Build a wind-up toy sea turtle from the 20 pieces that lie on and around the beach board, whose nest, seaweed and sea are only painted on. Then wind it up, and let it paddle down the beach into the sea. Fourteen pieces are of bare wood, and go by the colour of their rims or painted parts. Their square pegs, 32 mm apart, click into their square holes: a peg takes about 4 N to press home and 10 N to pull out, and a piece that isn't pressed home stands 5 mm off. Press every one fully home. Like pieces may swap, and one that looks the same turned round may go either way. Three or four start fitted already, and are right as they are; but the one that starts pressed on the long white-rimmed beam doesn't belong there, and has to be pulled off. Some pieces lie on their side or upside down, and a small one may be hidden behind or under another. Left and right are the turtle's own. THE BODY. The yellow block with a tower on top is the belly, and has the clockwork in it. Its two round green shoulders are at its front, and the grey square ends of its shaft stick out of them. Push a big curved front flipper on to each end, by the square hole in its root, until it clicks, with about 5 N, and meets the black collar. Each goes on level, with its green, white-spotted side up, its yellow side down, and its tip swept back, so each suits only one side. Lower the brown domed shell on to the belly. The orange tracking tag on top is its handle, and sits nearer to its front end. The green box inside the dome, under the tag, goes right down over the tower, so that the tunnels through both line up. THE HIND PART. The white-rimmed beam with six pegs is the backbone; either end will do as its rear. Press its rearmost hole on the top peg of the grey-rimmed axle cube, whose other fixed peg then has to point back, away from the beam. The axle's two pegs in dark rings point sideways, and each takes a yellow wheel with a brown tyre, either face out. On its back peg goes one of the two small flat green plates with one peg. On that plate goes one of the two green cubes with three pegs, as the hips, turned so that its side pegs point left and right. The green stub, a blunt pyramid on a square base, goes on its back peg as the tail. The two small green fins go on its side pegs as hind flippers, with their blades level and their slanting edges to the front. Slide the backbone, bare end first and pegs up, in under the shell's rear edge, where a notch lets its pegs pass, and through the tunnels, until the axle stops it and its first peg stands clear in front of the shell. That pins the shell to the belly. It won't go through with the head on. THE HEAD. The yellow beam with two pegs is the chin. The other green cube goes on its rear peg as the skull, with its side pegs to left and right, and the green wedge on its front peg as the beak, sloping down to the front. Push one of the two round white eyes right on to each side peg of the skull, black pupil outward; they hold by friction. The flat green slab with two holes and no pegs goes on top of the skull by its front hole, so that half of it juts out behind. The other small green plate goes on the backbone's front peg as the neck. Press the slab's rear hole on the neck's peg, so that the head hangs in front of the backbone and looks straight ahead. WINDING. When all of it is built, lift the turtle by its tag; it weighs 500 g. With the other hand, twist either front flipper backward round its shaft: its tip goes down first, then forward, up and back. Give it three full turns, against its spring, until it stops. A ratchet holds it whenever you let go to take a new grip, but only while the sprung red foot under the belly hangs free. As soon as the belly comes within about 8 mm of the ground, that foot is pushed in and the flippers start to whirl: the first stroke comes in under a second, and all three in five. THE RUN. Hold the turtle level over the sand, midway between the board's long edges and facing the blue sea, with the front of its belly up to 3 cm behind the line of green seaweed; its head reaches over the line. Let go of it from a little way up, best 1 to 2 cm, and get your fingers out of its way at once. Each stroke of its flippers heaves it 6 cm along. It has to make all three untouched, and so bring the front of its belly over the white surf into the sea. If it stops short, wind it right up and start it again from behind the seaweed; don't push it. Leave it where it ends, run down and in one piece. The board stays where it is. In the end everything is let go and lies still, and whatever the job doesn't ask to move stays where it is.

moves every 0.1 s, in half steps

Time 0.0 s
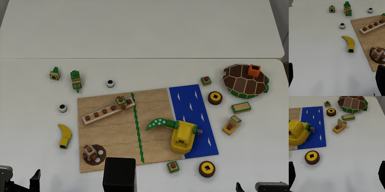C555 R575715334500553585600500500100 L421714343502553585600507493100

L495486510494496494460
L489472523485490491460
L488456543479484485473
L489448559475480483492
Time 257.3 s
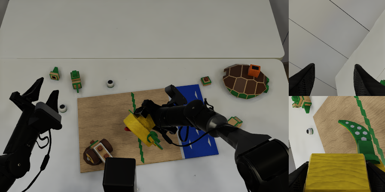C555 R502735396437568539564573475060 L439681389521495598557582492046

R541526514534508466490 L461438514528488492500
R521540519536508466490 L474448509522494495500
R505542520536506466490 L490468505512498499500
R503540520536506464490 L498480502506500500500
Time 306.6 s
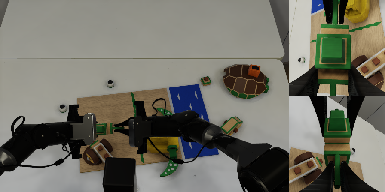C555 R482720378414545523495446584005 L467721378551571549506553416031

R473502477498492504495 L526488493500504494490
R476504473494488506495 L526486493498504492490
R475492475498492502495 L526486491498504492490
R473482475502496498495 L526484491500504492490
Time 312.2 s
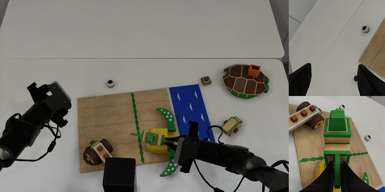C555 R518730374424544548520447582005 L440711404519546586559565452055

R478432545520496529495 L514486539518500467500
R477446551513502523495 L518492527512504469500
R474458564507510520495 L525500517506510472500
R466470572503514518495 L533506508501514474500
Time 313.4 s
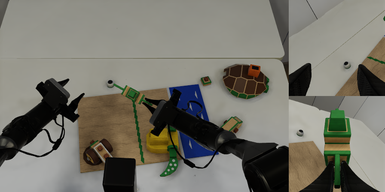C555 R502719401428524565550453573005 L452712408547531582574538444055

R433504556489516517495 L533528482483516481500
R452502539493512512495 L523522487487512487500
R450508531489512513495 L524518495489510489500
R438516530487512513495 L526516503491510490500
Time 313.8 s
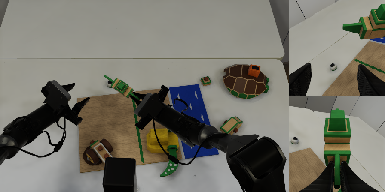C555 R492721407432524569558461571005 L456714406555532577573528437055

R426522532483514515495 L532514506491510490500
R445516521489510511495 L524506507496508494500
R449518513488508509495 L519502511498506496500
R448520509488508509495 L511504513500502500500
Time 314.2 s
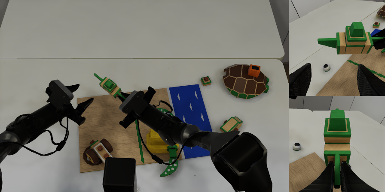C555 R483725410435527571564471571005 L458716407558533575572523434055

R446520509486508509495 L509504514
R452518505488506509495 L507504512
R462514506492504506495 L505502512
R470510504496502506495 L505500510
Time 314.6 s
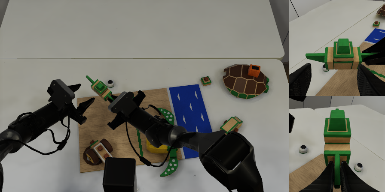C555 R475729410436530571568479570005 L459717408558533574572523434055

R476506503496502504495 L504498508
R478504503 L504498508
R478502503498502504495 L502500506
R480502503 L502500506
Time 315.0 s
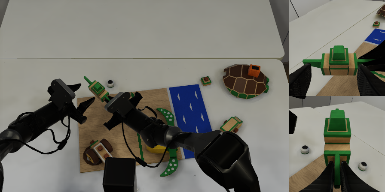C555 R473731410437531571569482570005 L459717408558533574572523434055

R486500503 L502498506
R492496504 L502500506
R494494504 L504498504
R494492504 L504498500
R496488504 L504498500
R498486504 L504498502
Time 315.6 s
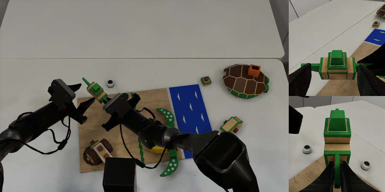C555 R472732410437532571569483570005 L459717408558533574571523434055

R496486504504498504495
R496486504506498504495
R496484504506500504495
R498484506506500504495
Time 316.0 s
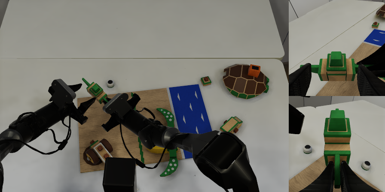C555 R472732409436532570569483570005 L460717408558533574571523434055

R498486506506500504495
R498486504506500504495
R498484506506500504495
R498484506506500504495
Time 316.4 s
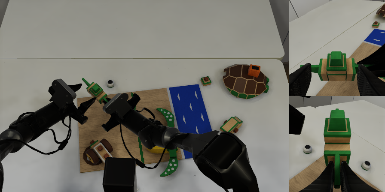C555 R472732409436532570569483570005 L460717408558533574571523434055

R498486506506500504495
R498486506506500504495
R498486506506500504495
R498486506506500504495
R498484506506500504495
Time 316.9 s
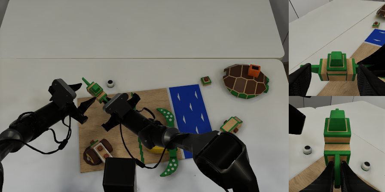C555 R471731410436531571569483570005 L460717408558533574571524434055

R498488504
R498492504
R498492502
R498494502
R498494502
R498494502
R498494502
R498494502
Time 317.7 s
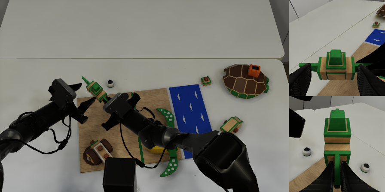C555 R471731410436530571570483570005 L460717408558533574571524434055

R498494502
R500496502
R500496502
hold
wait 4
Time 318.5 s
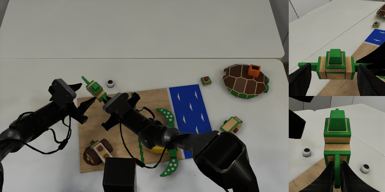C555 R471730410436529571569482570005 L460717408558533574571524434055

hold
L509508516
L518516529498498498500
L520520535
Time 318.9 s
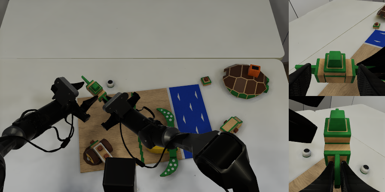C555 R471730410436529571569482570005 L461718411558533574572522434055

L513514525
L511512521
L513510519
L513510517
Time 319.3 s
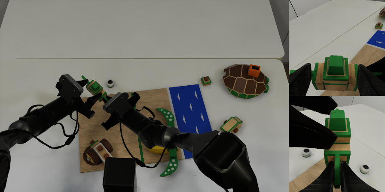C555 R471730410436529571569482570005 L464720415558533575572522434055

L513508515
L509506510
L507506510
L509506512
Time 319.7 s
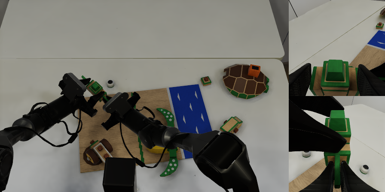C555 R471730410436529571569482570005 L465721416558533575572522434055

L509506510
L504504506
hold
L500500498
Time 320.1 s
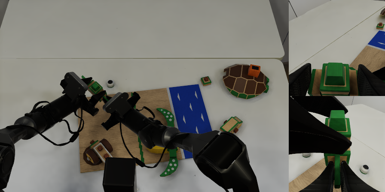C555 R471730410436529571569482570005 L466721417558533575572522434055

L502498496502502498500
L502500496500502498460
L502500496500502500460
L502500496500500498460
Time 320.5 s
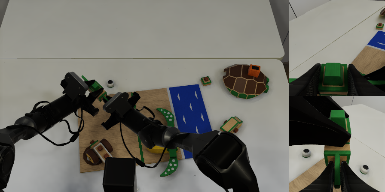C555 R471730410436529571569482570005 L466721417558533575572522434031

L500500496500500498470
L500500496500500498470
L500500496500500498470
hold
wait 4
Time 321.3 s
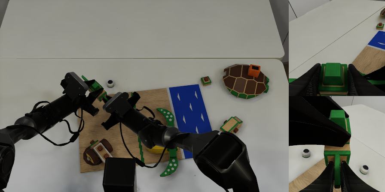C555 R471730410436529571569482570005 L466721417558533575572523434031

hold
R500502500498500500524
R500502500498500500524
R500502500498500500516
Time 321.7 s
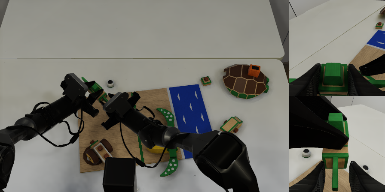C555 R471730410436529571569482570027 L466722417558534574572521434031

L500494502
L500494502
L500496502
L500496502
R504496494 L500496502
R507490488498500498500 L500496502
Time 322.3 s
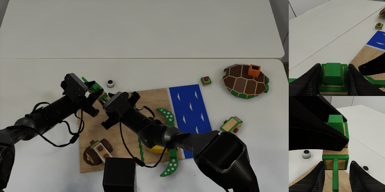C555 R471729410436528571569483570027 L466722417558533574572521434031

R515472477 L500496502
R520464471
R538460470496500496529
R554460471494498496529
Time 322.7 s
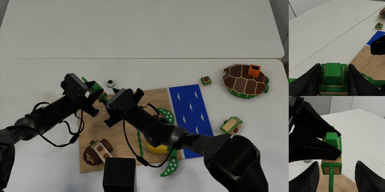C555 R475720407435527571570483570048 L466722417558533574572521434031

R555472477494498496516
R546490459492498500500
R535504438490496503500
R516528423484496505500
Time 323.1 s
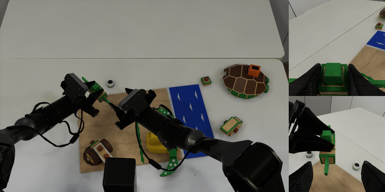C555 R483716400435529570569486571056 L466722417558533574572521434031

R502540420484498505500
R489548416482500507500
R496552420482502505500
R504552422484504503500
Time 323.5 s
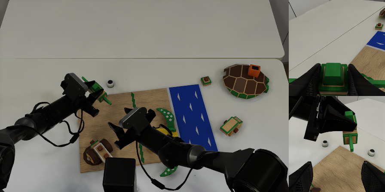C555 R482723387433534566569495572056 L466722417558533574572521434031

R508552423486504501500
R507538446490502501500
R515540449490504499500
R523544443490504497500
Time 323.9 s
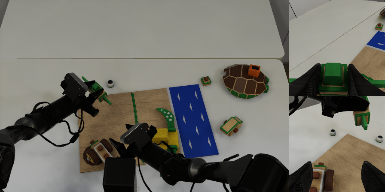C555 R484729377434537565570500571056 L466722417558533574572521434031

R530554434488506495500
R523542451492506494500
R529542452494506492500
R535546450493508490500
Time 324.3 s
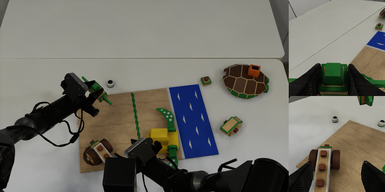C555 R488735368437542565572502569056 L466722417558533574572521434031

R543554446491508488500
R514564455491508490500
R488566469494508492500
R481554481496506494500
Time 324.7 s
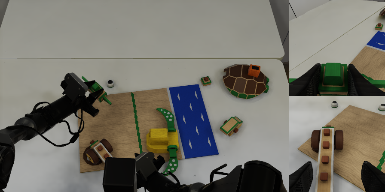C555 R489743361441547565575501567056 L466722417558533574572521434031

R474546493498504496500
R468536502
R468534504500500498500
R474530501
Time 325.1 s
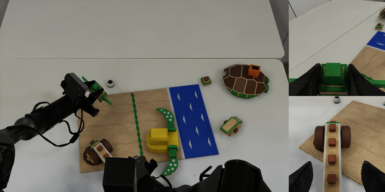C555 R484748362442548566576501565056 L466722417558533574572521434031

R478526499
R482522499
R486520503
R490518505
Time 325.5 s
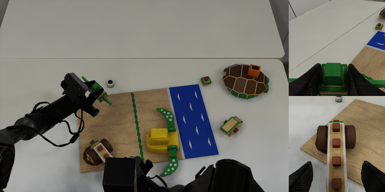C555 R481750362442548566575501566056 L466722417558533574572521434031

R492518506
R496516508
R500514506
R502514502
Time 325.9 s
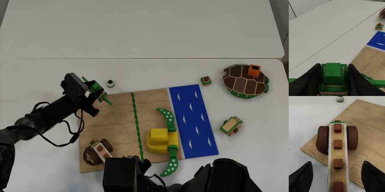C555 R480751363441548565575501566056 L466722417558533574572521434031

R502512500
R502512500
R504512500
R508514498500500494500
R508514498
R508514498
R508514498
R508514498
R506512498
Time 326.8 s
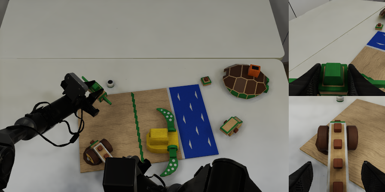C555 R480752363442548566575501566056 L466722417558533574572521434031

R506512498
R504510496
R504508496
R504508496
R504508496
R502506496
R502506496
R502506496
R502506496
R502506496
R502506496
R502506496
R502506496
R487520511
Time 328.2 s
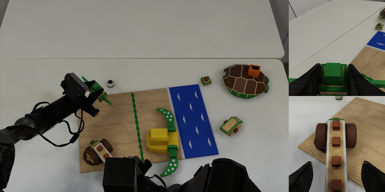C555 R480753363443549566575500566056 L466722417558533574572521434031

R473530526498498498500
R466530532
R471516526
R475510521
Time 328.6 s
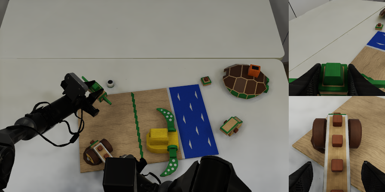C555 R477758367443550565575499566056 L466722417558533574572521434031

R477508521
R477508523
R479508521
R483504517
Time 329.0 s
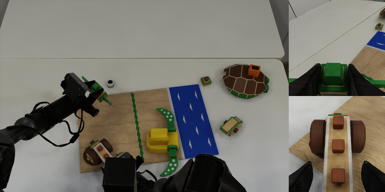C555 R474760370443550565575499567056 L466722417558533574572521434031

R485504515
R485502515
R485502515
R489500511
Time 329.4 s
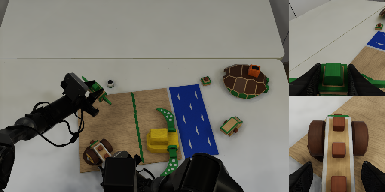C555 R473762371443550565575499567056 L466722417558533574572521434031

R492498508
R494492506
R496490506
R496490506500502504460
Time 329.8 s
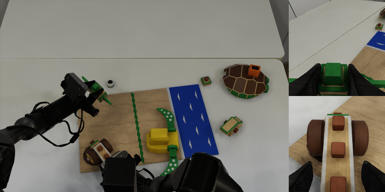C555 R473762371443551565575499567049 L466722417558533574572521434031

R496488506500502504460
R496488506500500504460
R496488506500500504470
R496488506500502504470
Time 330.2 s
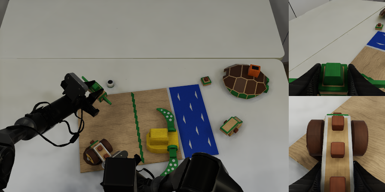C555 R473762371443551565575499567031 L466722417558533574572521434031

R494488506500500504470
R494488504
R496488506
R496488506
R496488506
R496488504
R496488504
R496488504
R496488504
R496490504
R496490504
R496488504
R496488504
R496490504
R496478504 L496492504496492494490
R496468504 L491484511491484488490
R502450506502502502490 L485482515485474479490
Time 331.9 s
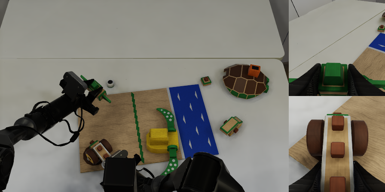C555 R473761371443552564574500567031 L465720418556532576575519437031

R510434507504502500490 L483486515478468473490
R527420513510498495490 L484492509474470471490
R539416514516494491490 L488494505474472473490
R541426514515494489490 L492496502479476477490
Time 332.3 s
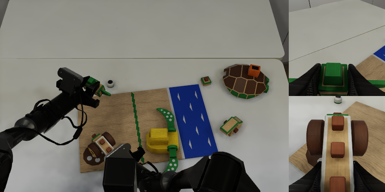C555 R477750372443551565573494568031 L463718419548534581586501449031

R547430513519492487490 L494498500481478479490
R555430511521488485490 L494500500481480477490
R561430511523488483490 L494500498481480477490
R564430506525486481490 L496502496479480477490
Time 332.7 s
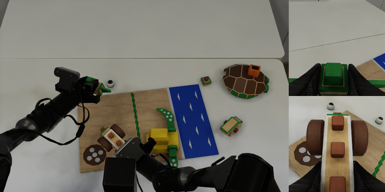C555 R486740373444550566567480571031 L462717419542537583591487460031

R564432502527484478490 L498502492479480475490
R562440501527486480490 L498502492479482477490
R566444496527486480490 L499504490479482475490
R570446494529486478490 L501504488476480473490
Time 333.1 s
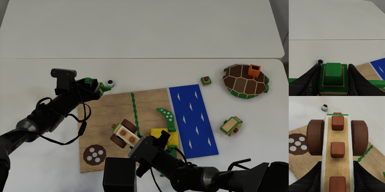C555 R497732373444547568558463573031 L461717418538541583592473471031

R560452493525486481490 L503504488479482477490
R561454489527486480490 L505506486477482475490
R567456486529486478490 L507506484474482473490
R557464487525490481490 L507506484479486479490
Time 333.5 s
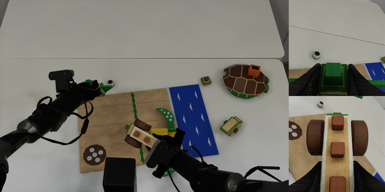C555 R508726371444545570546447571031 L462717416535545582589458485031

R559468485527488478490 L511506479477486475490
R565470480529488478490 L513508475472484472490
R557474483523490483490 L518508469468482468490
R539480486519492485490 L522510465466482464490
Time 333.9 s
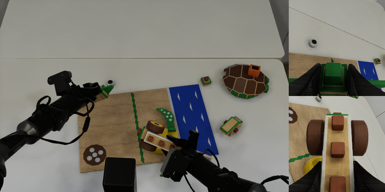C555 R518723367445542572535433566031 L464718413536551578583444499031

R520484493512496491490 L526510460464482464490
R510488499508498498490 L528510458464484466490
R504488502 L530508456464484466490
R502488504 L531508454464486468490
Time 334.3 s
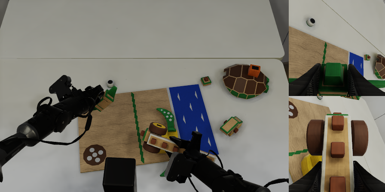C555 R520722367445542572531430564031 L468718406539558572569431519031

R498486506 L535506452462488466490
R498484508502504506490 L537504448462488466490
R498484506502504506490 L541502444460490466490
R498484506502504506490 L543500442460492466490
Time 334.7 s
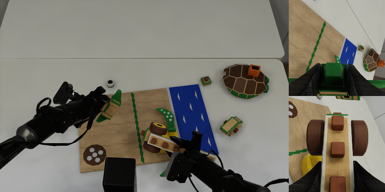C555 R520723367445542572531430564031 L473718399545563563554425538031

R496484506502502506490 L545498439458494466490
R496482506504502504490 L547496437458494468490
R496482506504502504490 L547494437462496470490
R496482506 L543496444467498476490
